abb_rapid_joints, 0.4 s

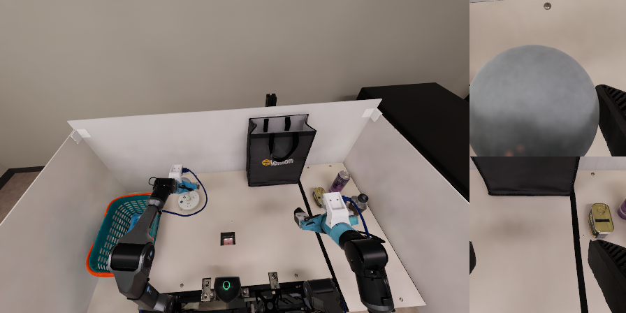R joints 0 41 -66 -1 72 0, 201 -283 316, 75 0 -66, 2 -100 2, 92. L joints -8 100 -81 2 44 -2, 457 234 141, 52 -4 -85, -10 -100 -1, 91. Camera -79 -7 931, 67 -2 -74, -7 -100 -3
T_ROB_R: MoveAbsJ [0.2,40.6,-66.3,-0.9,71.7,0.3], vmax, fine, tool0;
T_ROB_R: g_MoveTo 92.4;
T_ROB_L: MoveAbsJ [-7.9,99.9,-81.0,1.9,44.4,-2.5], vmax, fine, tool0;
T_ROB_L: g_MoveTo 91.4;

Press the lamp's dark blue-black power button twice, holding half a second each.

T_ROB_L: MoveAbsJ [-7.8,95.4,-80.4,1.2,47.7,-3.0], vmax, fine, tool0;
T_ROB_L: g_MoveTo 92.4;
